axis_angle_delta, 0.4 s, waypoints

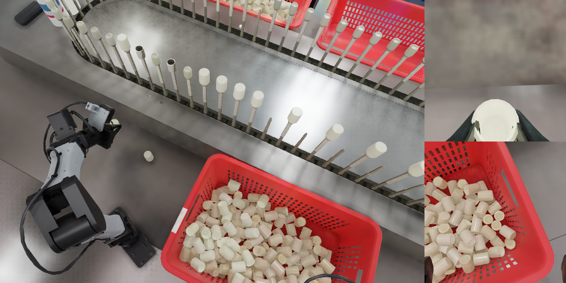R 274 -279 307, 50 1 -87, -1 -100 -2, 98. L 197 531 105, 73 23 -65, 32 -95 2, 27. Camera 157 14 937, 27 27 -92, 72 -69 0

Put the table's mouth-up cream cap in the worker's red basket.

right position: 0.0 0.0 0.0
left position: 3.6 -15.6 7.2; rotation: 0.15 0.47 -0.87 15.4; gripper: 1.6
